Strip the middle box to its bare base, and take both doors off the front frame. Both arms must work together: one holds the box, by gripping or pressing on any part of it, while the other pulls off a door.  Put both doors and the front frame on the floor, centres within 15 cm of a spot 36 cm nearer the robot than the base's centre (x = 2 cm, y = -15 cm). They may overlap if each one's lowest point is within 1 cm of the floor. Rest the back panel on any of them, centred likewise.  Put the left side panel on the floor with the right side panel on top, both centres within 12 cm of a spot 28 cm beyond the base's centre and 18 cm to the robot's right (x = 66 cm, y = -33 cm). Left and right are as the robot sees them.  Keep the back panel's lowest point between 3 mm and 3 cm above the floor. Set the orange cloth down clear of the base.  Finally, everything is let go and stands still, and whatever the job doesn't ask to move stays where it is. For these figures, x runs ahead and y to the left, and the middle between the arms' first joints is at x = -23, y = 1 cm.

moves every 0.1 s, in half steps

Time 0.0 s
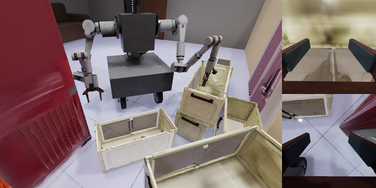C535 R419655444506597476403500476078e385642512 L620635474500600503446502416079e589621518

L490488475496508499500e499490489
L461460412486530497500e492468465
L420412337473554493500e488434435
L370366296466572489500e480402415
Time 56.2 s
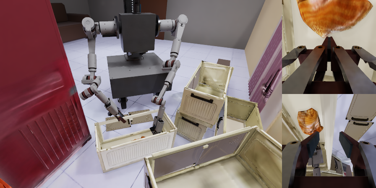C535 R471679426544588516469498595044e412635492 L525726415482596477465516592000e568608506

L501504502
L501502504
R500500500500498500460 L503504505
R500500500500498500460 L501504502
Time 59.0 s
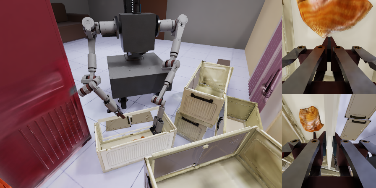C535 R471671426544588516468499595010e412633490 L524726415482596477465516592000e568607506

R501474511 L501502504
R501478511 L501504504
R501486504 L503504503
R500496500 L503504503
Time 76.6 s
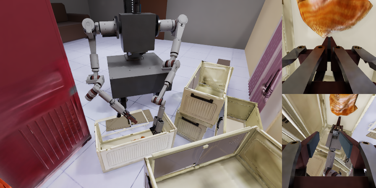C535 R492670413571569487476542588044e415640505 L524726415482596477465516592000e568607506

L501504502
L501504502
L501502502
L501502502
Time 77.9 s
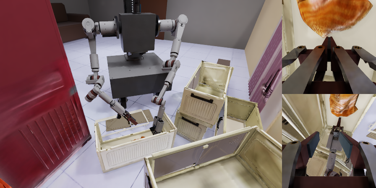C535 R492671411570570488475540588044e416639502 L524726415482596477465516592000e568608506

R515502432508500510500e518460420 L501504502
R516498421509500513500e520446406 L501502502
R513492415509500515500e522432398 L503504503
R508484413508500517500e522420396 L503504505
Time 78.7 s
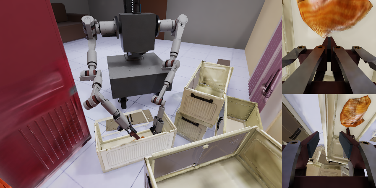C535 R495667381552586499468520593044e425608464 L524726415483596477465516592000e567607505

R488472464504502509500e509438457 L503504505
R493480480502502507500e504464476 L503504503
R498492493e501484490 L501502502
hold
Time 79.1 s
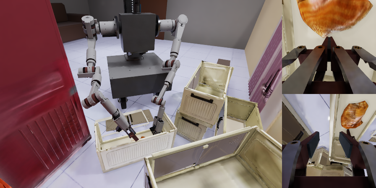C535 R494664377548588500468517593044e426600459 L524726415482596477465516592000e568607506

L501504504
L501504502
L501504502
L501502504
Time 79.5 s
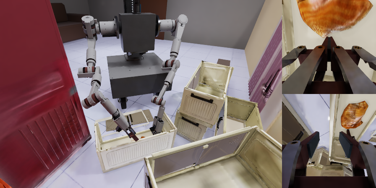C535 R494664377548588500468517593044e426600459 L524726415482596477465516592000e567607506

L503502505
L501504502
L501504502
L501502502
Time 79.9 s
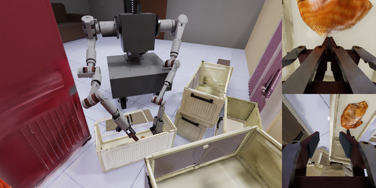C535 R494664377548588500468517593044e426600459 L524726415482596477465516592000e568607506

L501504502
L501504502
L501502504
L503504505
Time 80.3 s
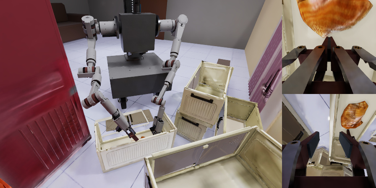C535 R494664377548588500468517593044e426600458 L524726415482596477465516592000e568607506

L503504503
L501502502
L501504502
R509528498e504500501 L501504502
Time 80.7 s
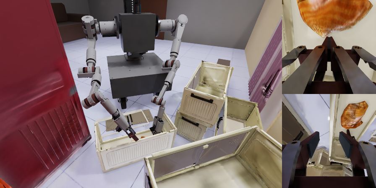C535 R494665376548588500469517593044e426600458 L524726415482596477465516592000e568607506

R523584500e511494499 L501502502
R521594505e513494499 L501502502
R510548509e506498500 L501504504
R503508503 L503504505
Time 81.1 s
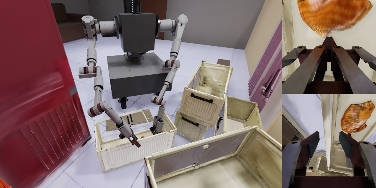C535 R497678377548588501469516594044e427599458 L524726415482596477465516592000e568607506

L501504502
L501504502
hold
L501504504
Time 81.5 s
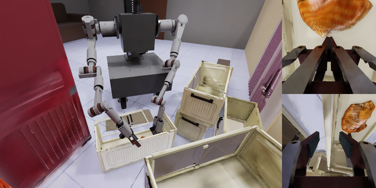C535 R497678377548588501468516593044e427599458 L524726415482596477465516592000e568607506

L501502502
L503504503
L501504504
L501502504
L501504502
L501504502
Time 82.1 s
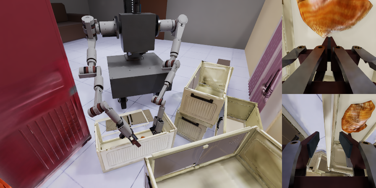C535 R497678377548588501468517593044e427599458 L524726415482596477465516592000e568607506

hold
L501504502
L501504502
L501502504
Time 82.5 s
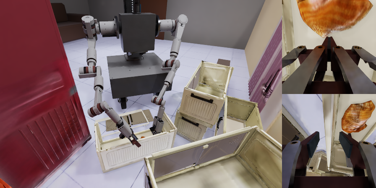C535 R497678377548588501468517593044e427599458 L524726415482596477465516592000e567607505

L503504505
R502500500500500500460 L503504503
R502500500500500500460 L501502502
R500500500500500500468 L501504502
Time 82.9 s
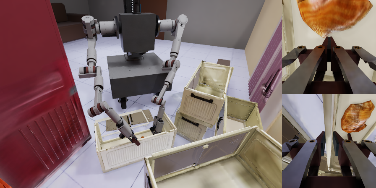C535 R497678378548588501468516593015e427599458 L524726415482596477465516592000e568607506

R500500502500500498486 L501504502
R500500498498500500486 L501502502
R500500498500500500486 L501502504
L501504502
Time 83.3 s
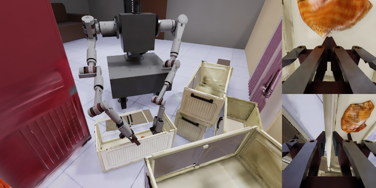C535 R497678378548588501468516593015e427599458 L524726415482596477465516592000e568607506

L503504503
L501502502
L501504502
R500496498 L501502504
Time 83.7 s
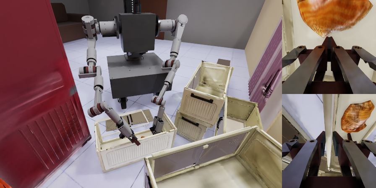C535 R497678378548588501468516593015e427599458 L524726415482596477465516592000e567607506

R500492498 L501502504
R500490498 L503504503
R500490498 L501504502
R501490496 L501504502
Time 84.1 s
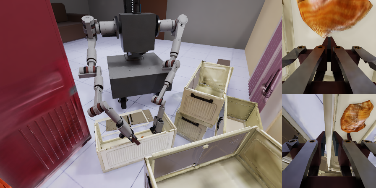C535 R497678378547588502468515594014e427599458 L524726415482596477465516592000e568607506

R501488496 L501502502
R503486497 L501504502
R503486497 L501504502
R498490493 L501502504
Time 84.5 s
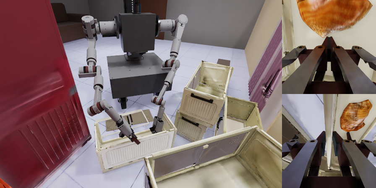C535 R497676378547588502468515594014e427599458 L524726414482596476465516592000e567607505

R494490492 L503502505
R493496496 L503504505
R491496494 L501504502
R497492497 L501502502
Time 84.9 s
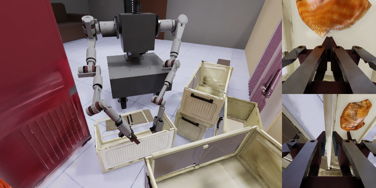C535 R496674377548588502469515594014e427598457 L524726414482596476465516592000e568607506

R502488499 L501502502
R503484503 L501504504
R504482509500498500491 L501504504
R503482513500500500491 L501504502
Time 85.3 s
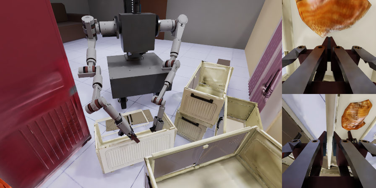C535 R496671376548588501468517593010e427599458 L524726414482596476465516592000e568607506

R499482518500500500491 L503504503
R498490514e510518517 L501502504
R499498506e510506509 L501502504
R505498503 L503504503
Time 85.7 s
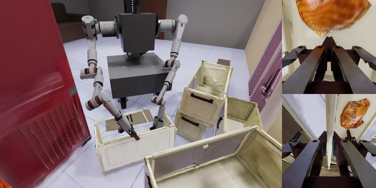C535 R496668378548588500468517593010e428602460 L524726415482596476465516592000e568608506

L501504502
L501504504
L501504504
L501504502
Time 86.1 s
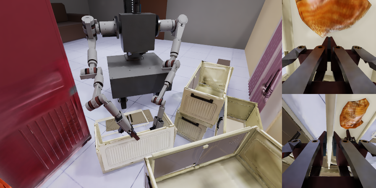C535 R496669379548588501468517593010e428603461 L524726415482596476465516592000e568607506

L503504503
L501502502
L501502504
L501504504
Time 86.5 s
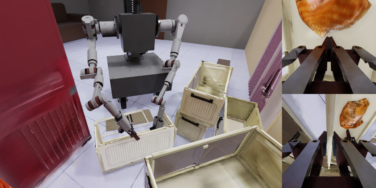C535 R496669379548588501468517593010e428603461 L524726415482596476465516592000e568607506

L501504502
L501502502
L503504503
L501504504
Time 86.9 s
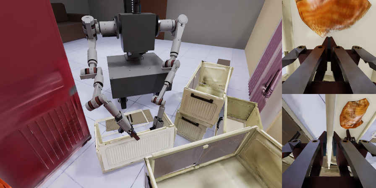C535 R496669379548588501468517593010e428603461 L524726415482596477465516592000e568607506

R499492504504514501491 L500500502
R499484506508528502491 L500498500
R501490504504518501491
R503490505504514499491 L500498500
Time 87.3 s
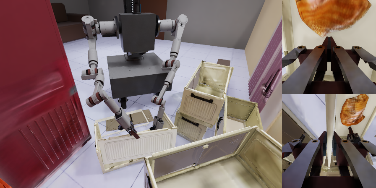C535 R496665379547588497482513597010e428606463 L524726415483596477465516592000e568607506

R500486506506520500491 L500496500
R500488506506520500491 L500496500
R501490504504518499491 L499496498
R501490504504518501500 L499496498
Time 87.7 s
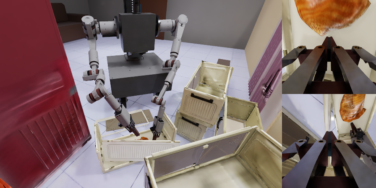C535 R496662380547588493497509600000e429608465 L525726415483596478465515592000e568607506

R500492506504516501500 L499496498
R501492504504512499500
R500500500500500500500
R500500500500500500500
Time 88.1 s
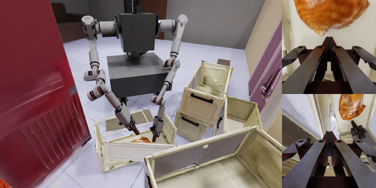C535 R497661380547588492502508600000e430610467 L525726416483596478465515592000e568607505

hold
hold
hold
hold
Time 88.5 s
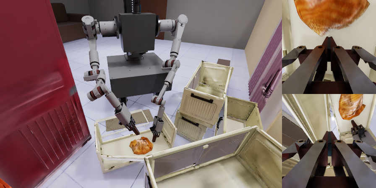C535 R497661380547588492503507600000e430610467 L525726416483596478465515592000e568607505

hold
hold
hold
hold
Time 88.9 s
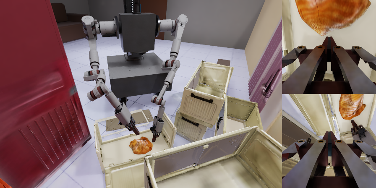C535 R497661380547588492503507600000e430610467 L525726416483596478465515592000e568607505

hold
hold
hold
hold
R500500500479460503540
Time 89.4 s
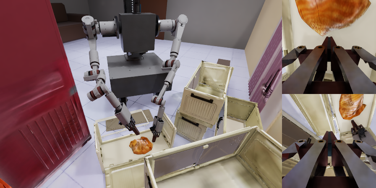C535 R497661380547588492503507600000e430610467 L525726416483596478465515592000e568607505

R500500500457420508540
R496502499452410511538
R496500499452410509518
R497500497452410509505
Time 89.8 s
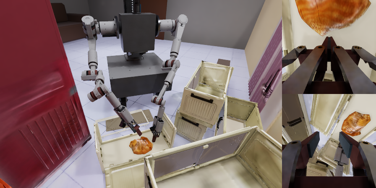C535 R497662382547588493442537572044e426610466 L525726416483596478465515592000e568607505

R497502497452410511500
R498500500452410509500
R498500500452410509500
R496502499474452506500
